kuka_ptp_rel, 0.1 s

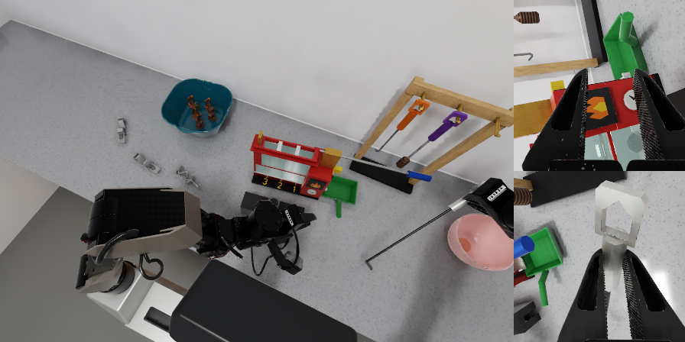R joints -9 118 -119 54 17 19, 478 -353 218, 48 23 -85, -27 -88 -39, 16. L joints -56 117 -46 -53 9 83, 311 -53 132, 61 -69 -39, -35 21 -91, 31. Camera 128 4 727, 38 18 -91, 42 -91 0

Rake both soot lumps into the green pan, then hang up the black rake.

R: PTP_REL {A1 -0.30, A2 0.94, A3 -0.38, A4 -0.16, A5 0.70, A6 3.64}
R: GRIP(0.0)
L: GRIP(30.4)
